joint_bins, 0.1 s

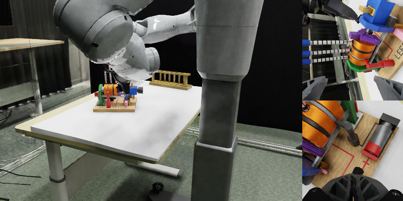R joints -58 -50 52 -67 2 37 64, 456 -234 77, 9 41 -91, 80 -57 -18, 0. L joints 49 -53 6 -106 31 39 4, 396 -62 150, 73 -55 -41, -35 22 -91, 59. Camera -139 736 389, 41 -85 -32, -90 -43 0

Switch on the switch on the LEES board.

128 127 128 129 128 127 128 0 128 128 128 128 128 128 128 195
